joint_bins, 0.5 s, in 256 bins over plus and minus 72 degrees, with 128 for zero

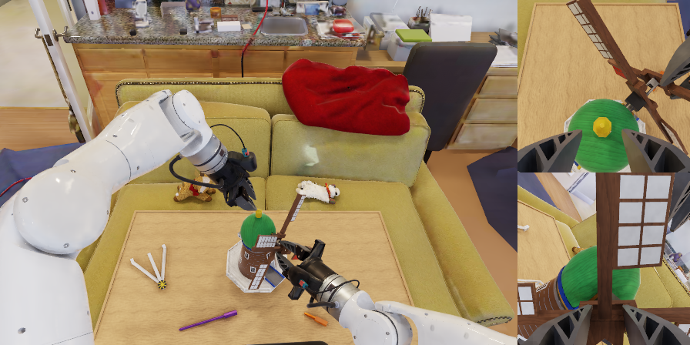R joints -30 -11 -9 -133 19 13 -24, 450 -80 269, 80 55 -24, 51 -42 75, 26. L joints -29 -76 49 -54 -84 11 -69, 541 -4 349, -2 -53 -85, -100 3 0, 29. Camera -36 18 979, 73 -5 -68, -5 -100 2

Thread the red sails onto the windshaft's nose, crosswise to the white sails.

128 126 129 129 129 129 128 0 128 128 128 128 128 128 128 86
